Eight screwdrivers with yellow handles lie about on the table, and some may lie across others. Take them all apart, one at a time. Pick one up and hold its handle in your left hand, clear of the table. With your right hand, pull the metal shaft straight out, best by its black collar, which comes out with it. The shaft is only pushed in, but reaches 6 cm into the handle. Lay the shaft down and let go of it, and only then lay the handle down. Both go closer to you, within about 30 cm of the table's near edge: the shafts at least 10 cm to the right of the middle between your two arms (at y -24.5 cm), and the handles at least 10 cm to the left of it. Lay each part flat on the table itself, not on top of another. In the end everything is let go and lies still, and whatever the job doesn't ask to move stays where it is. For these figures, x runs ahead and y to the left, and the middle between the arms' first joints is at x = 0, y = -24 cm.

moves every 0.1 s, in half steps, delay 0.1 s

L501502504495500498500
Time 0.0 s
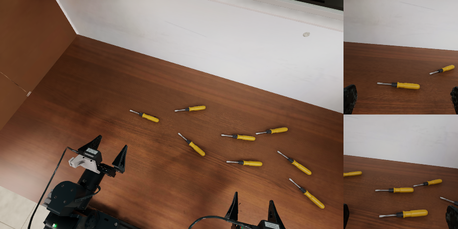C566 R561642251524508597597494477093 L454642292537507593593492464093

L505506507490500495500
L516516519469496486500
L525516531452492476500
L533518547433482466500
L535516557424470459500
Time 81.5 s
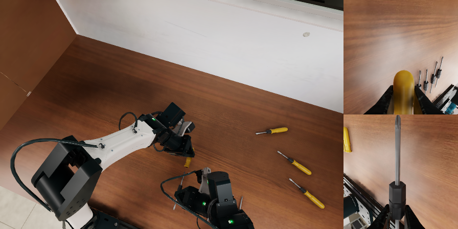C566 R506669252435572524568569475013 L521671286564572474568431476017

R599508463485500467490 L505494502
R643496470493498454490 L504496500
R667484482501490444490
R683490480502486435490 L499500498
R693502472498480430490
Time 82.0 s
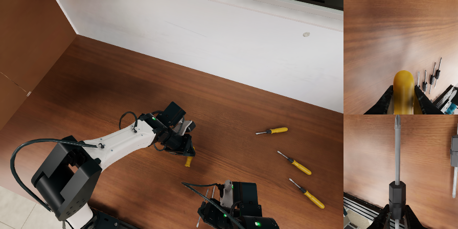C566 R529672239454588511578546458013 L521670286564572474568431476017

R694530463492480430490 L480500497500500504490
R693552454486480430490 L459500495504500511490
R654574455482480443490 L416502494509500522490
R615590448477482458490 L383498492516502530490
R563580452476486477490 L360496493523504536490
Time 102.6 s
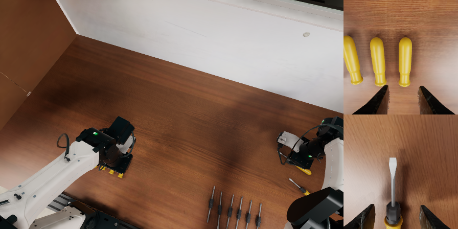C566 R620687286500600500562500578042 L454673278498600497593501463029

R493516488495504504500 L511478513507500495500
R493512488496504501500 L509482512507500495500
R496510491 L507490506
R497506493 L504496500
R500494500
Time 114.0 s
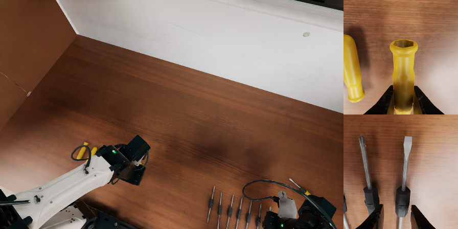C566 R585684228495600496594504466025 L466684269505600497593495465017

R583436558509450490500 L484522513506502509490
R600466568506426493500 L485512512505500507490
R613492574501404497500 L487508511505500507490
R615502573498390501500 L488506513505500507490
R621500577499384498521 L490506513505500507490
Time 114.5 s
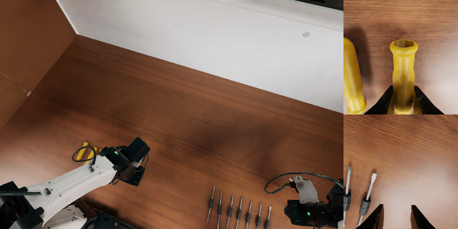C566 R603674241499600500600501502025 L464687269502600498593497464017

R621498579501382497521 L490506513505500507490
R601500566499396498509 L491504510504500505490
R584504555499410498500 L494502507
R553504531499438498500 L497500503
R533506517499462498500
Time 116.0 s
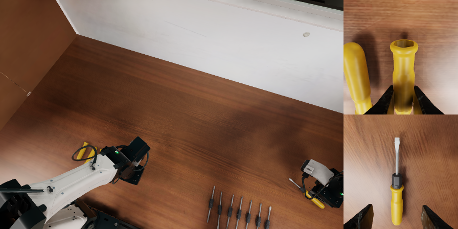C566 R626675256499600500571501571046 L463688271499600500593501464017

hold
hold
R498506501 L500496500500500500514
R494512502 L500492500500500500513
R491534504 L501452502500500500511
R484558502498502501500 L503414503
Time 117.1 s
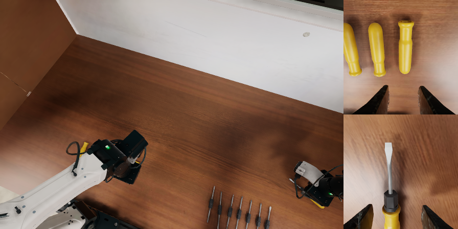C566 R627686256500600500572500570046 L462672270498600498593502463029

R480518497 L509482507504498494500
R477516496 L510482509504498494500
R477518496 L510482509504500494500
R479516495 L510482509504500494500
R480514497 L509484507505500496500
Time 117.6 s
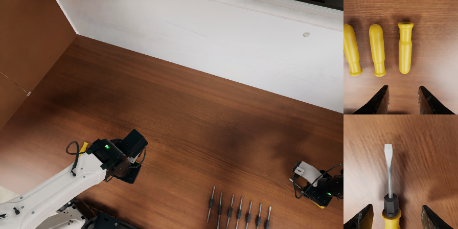C566 R627687256500600500572500570046 L462672270498600499593501463029

R482510498 L506490504
R490504502 L503496501
hold
hold
hold
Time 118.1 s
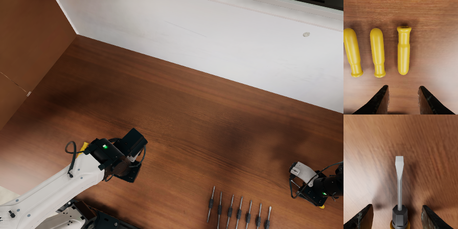C566 R624689256498600498572502569046 L463670271500600501593501464029

R502498499501500497460
R500498500501500497460
R500496500500500500479
R500494500500498500487
R500494500500498500487
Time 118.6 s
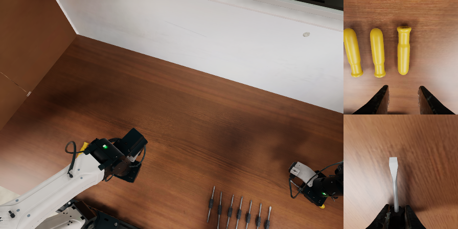C566 R624689256499600499572502569014 L463670271500600501593501464029

R503494501501500497487
R503486501 L506498498499498496500
R500478500 L513498495
R499444503502500499490 L541494484495500487527
R495408504503502501490 L567492474491500478527
R471390518510516503490 L594490461486498469513
R449384533519532503490 L611488454483496462500
R392414536519552521490 L620486451479494459500
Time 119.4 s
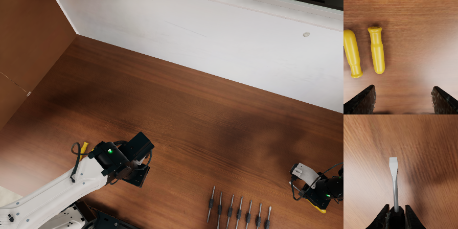C566 R619680253493600494574509567014 L473668268511599498592489462055

R345450533519568538490 L621488446476494460500
R310480525512580553490 L622490444472494462500
R301488524506586560490 L618490441471494464500
R301484531501588564490 L616490439471496464500
R302478533498590565490 L616488439471496464500
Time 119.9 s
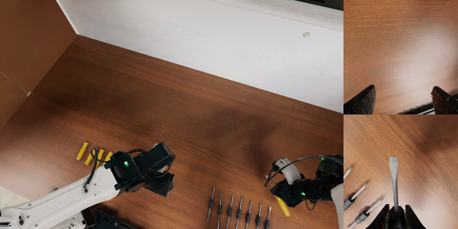C566 R586674256471595504590526535014 L499664259540591490584460463055

R300476533491588570490 L612490441472496466500
R299474530485586572490 L608492441470496469500
R323472526482574569490 L590496445473498474500
R346470519479564566490 L573502452474498482500
R401470517484548552490 L543508466479498491500
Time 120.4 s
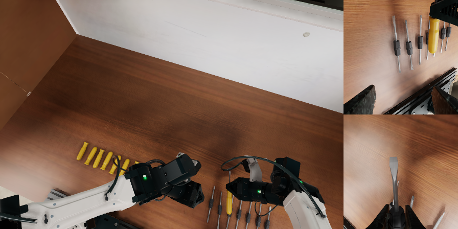C566 R548674259445581518582557492014 L523660250563575481569434469055

R440472511487534537490 L523512476484498498500
R471476509492520524490 L509510486489500500500
R482478509500510515490 L504514488493502503500
R488482509503506512490 L503514490494502502500
R490482508504504509490 L503514492
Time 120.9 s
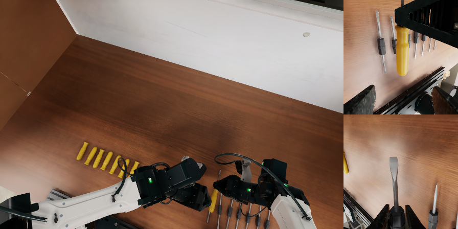C566 R540672260436574521569567473014 L527659248566572477567430474055

R490484508506502509490 L503514492
R492484507506500509490 L503512492
R491486506507500506490 L500506494
R495490504 L499504496
R497494503
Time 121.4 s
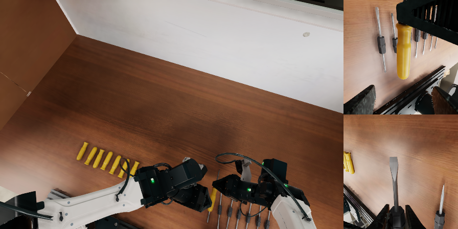C566 R538671261434572523567570473014 L527661247565572476567430475055

hold
L497504499
L497504499
L497504499
L497504499
L497504499
L498504501
L498504501
L500506500
L501506502
L513516501500502500500
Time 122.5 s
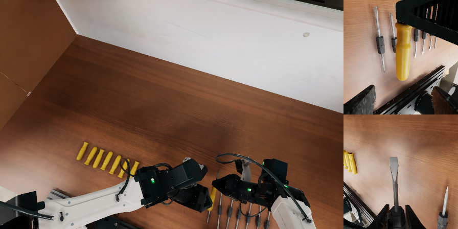C566 R538670261434571524566571474014 L528661247566571475567430475055

L525524499502504499500
L536536492
L541538488
L536526492
L530514499
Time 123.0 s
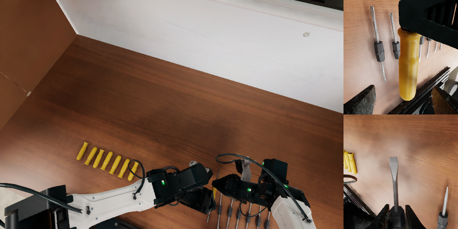C566 R538670261434571524566571474014 L532669244564571473566430473055

L523500508504496499500
L520490512506496498500
L518484514505496496500
L518482512505496496500
L516484513505496496500
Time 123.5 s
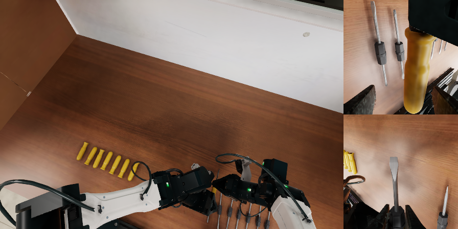C566 R538670261434571524566571474014 L534672243563572472567431474055

L516484513505496496500
L513488510505498496500
L507494506
L503498503
L503498501
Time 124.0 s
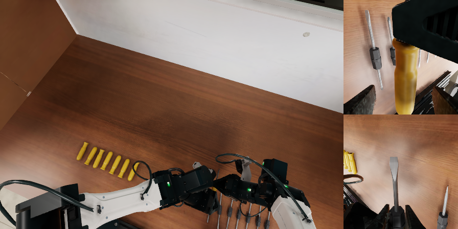C566 R538670261434571524566571474014 L535670244565572474567430473055

hold
hold
hold
L500498500500500500460
L500498500500500500460
L500498500500500500465
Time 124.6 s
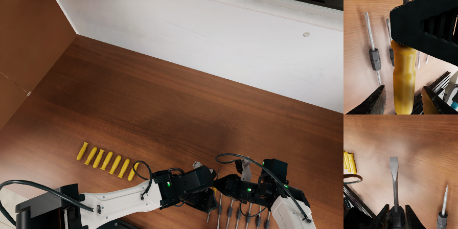C566 R538670261434571524566570474014 L536670245565572475566430473026

L500500500500500500483
L500500500500500500484
L500500500500500500484
L500500500500500500484
R502500506
R504500509
R516500535
R526498561
R538496592 L499496498
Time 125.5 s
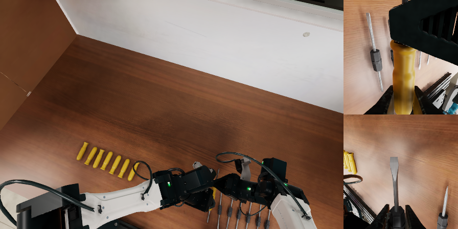C566 R538671262433570522565571473014 L536670245565572476567431474017

R552490615507502495490 L501492491497506497490
R552486606510502494490 L501492480497510497490
R541488576507502495490 L501494491
R533490534502502495490
R533492513502502493490 L500498504
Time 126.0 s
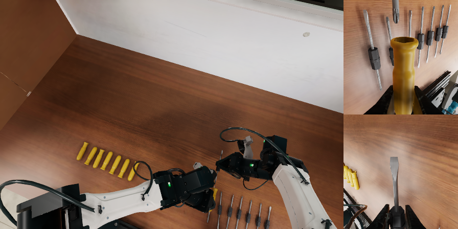C566 R544671279433571522566570474014 L536670244565572474566430473017

R559492470496502480490 L500498506
R588490440496500467490 L500498506
R619488404494498451490 L498498505
R635486378492494441490 L498500505
R644492362487492434490 L498500505
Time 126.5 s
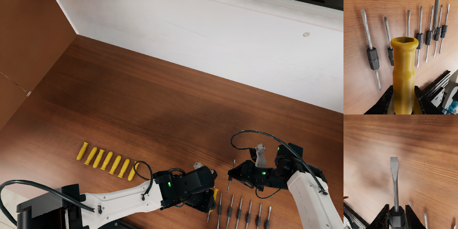C566 R556672267444581518574558466014 L536670244565571474566430473017

R645500355484490431490 L498500505
R645518349480488433490 L480500510502498506490
R643532345476488434490 L463500515504498511490
R628556360477486440490 L434498528510498520490
R609570373475486447490 L410500544515498528490
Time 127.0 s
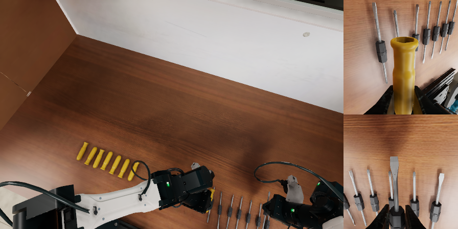C566 R584676240480598509589522460014 L531670244560575474570434473017

R568566411480486465490 L396502552521498531490
R539556440484488481490 L393502555523500532490
R521536466490492491490 L391504556524502534490
R508524477490494497490 L387508557525502535490
R506510483493496498490 L388508559525502535490
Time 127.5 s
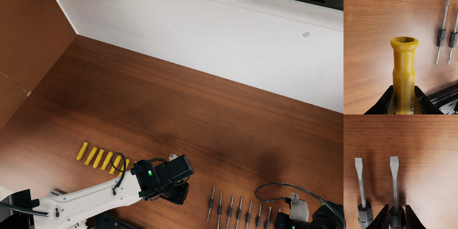C566 R595688228498600502593503464014 L508669252539590480585457470017

R508504486 L385506558525502537490
R506504489 L383516559526504539490
R505504490 L381526558524504540490
R505498490497500499514 L385554552522504539490
R505494490497500499512 L385582541518504540490
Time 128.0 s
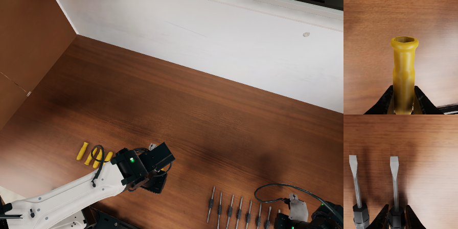C566 R595689227498600500594502465015 L486669262517598493592482466017

R503454492497500499509 L408598523511504534490
R503416497 L435600515508502525490
R519390510505500491519 L454584503502502521490
R540382525512500482519 L459564495498500518490
R531418520509500486509 L470542495499500513490
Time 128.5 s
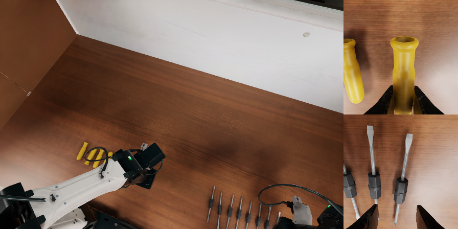C566 R593679224494600496594504465040 L476683267505600501593496463017

R525452514506500489500 L471530492498498512490
R517472511505500491500 L473526491496498512490
R516474509505500491500 L473524491497498510490
R517474511505500491500 L474524493497498510490
R516474509505500491500 L476524492497498510490
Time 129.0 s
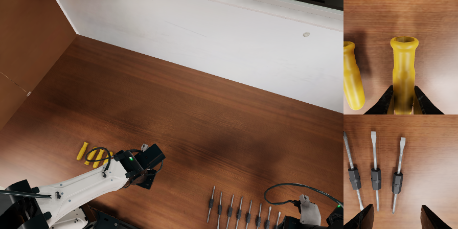C566 R594674225496600497594503465044 L475685267504600501593497463017

R514478509506500493500 L481518495497498510490
R510486505 L488510496
R505494502 L493504498
L496502500
hold
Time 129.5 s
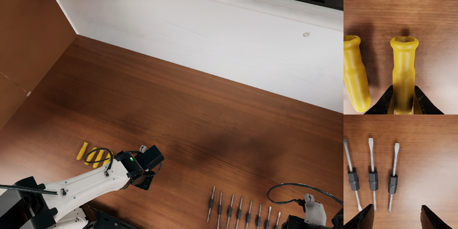C566 R596672226499600500594500465044 L472688267499600500593501463017

hold
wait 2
L500490500499498498514
L500480500499498498513
L503434501499500498511
L510388503
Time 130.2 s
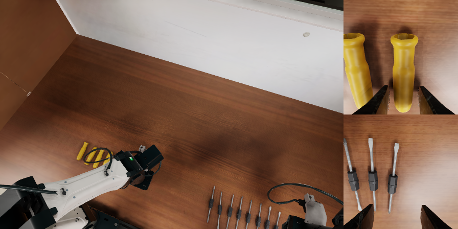C566 R596671226500600500594500465044 L470687265496600498593503464029

L529362519508500488500
L533362524511500485500
L525406514508500488531
L521442511506500489531
L515468505503500492515
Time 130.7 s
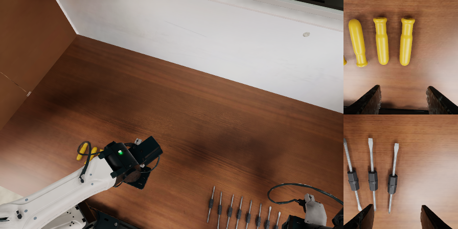C566 R596671226500600500594500465044 L471667266497600499593502464052

L512476504503500492500
L515478505503500492500
L514478503503500492500
L514478503503500492500
L514478503503500492500
L512480504502500495500
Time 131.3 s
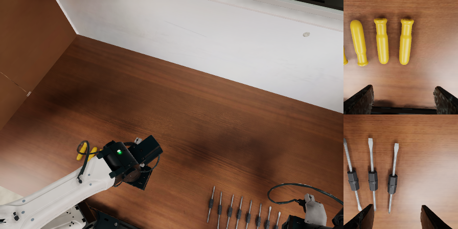C566 R596671226500600500594500465044 L471665267498600499593502464059

L509488501
L506496498
hold
hold
hold
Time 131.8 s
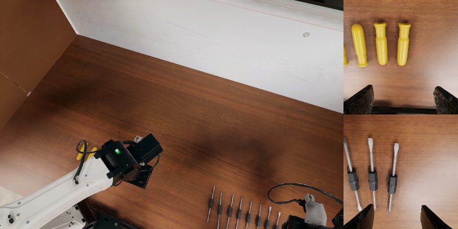C566 R596671226500600500594500465044 L472663268499600501593501464059

hold
hold
hold
hold
hold
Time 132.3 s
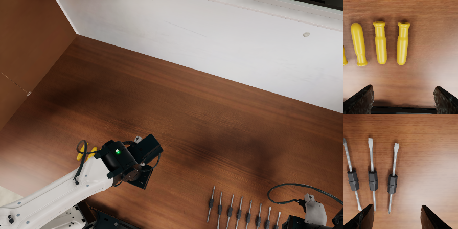C566 R596671226500600500594500465044 L472663267499600501593501464059

hold
hold
hold
hold
hold
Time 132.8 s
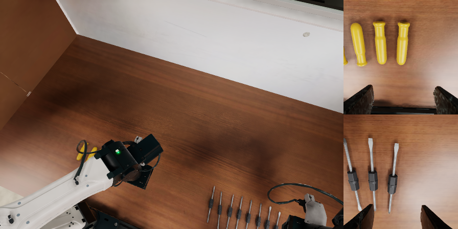C566 R596671226500600500594500465044 L472663267499600500593501464059

done
